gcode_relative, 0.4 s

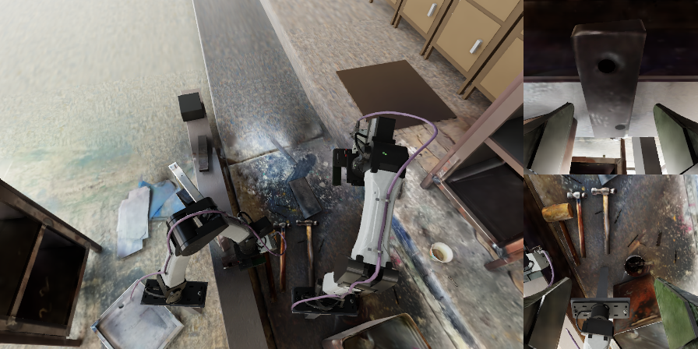R 276 -293 691, 48 0 -88, -1 -100 0, 87. L 157 45 295, 0 -6 -100, -94 -34 2, 83. Camera -157 -48 1362, 56 2 -83, 5 -100 0

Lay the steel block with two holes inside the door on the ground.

T2 G91 G1 X-0.4 Y0.3 Z-11.9 A-0.3 B-0.1 C0.0 S81.7
